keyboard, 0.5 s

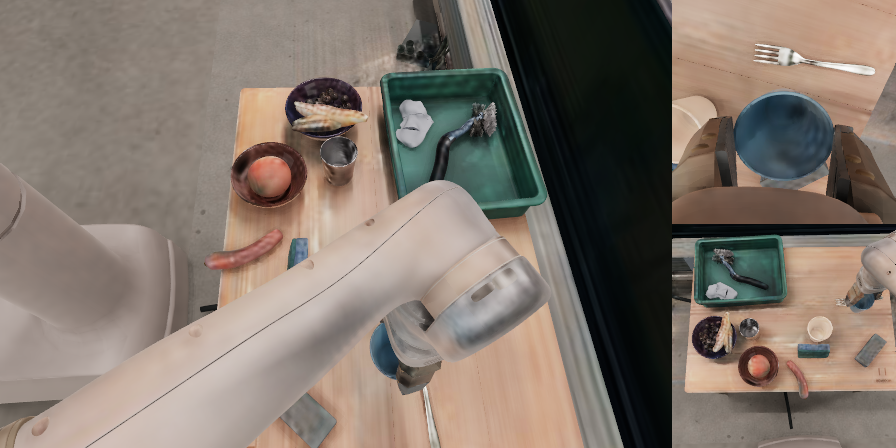R 87 589 110, -1 100 0, 29 0 -96, 86. Camera 754, 0 89 45, 100 0 0

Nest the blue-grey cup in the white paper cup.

> a36 r20 w58 x41
